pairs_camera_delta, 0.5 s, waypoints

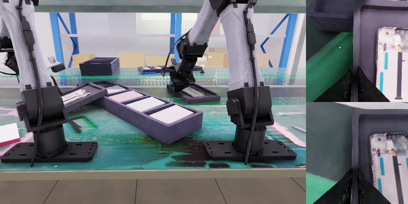R 113 -57 909, -17 60 78, 96 -8 28, 11. L -372 -33 762, 50 59 64, 67 20 -71, 11. Camera 263, 0 -95 -32

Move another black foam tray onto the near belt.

R: position x=+12 y=-32 z=-1 rotation rx=+2.6 ry=+0.6 rz=-0.1 grip=-11 | L: position x=+1 y=-59 z=-14 rotation rx=+1.0 ry=-0.5 rz=-0.5 grip=-11
